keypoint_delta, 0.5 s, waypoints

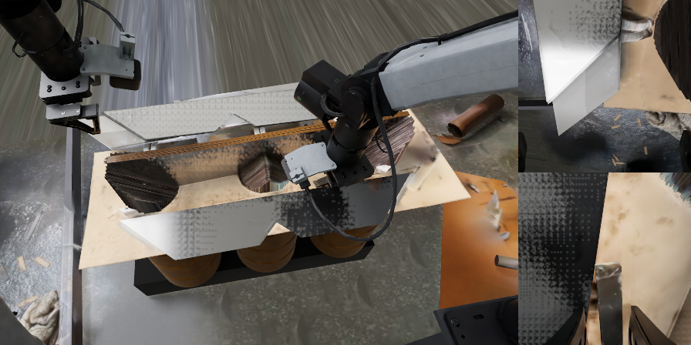R 127 515 334, -3 99 11, -34 -11 93, 29. L -284 377 397, -3 98 18, 19 18 -97, 98. Camera 532, -2 83 56, 100 2 0

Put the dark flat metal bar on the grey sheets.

R498503504499499504502500496 L500499499501502498499499506
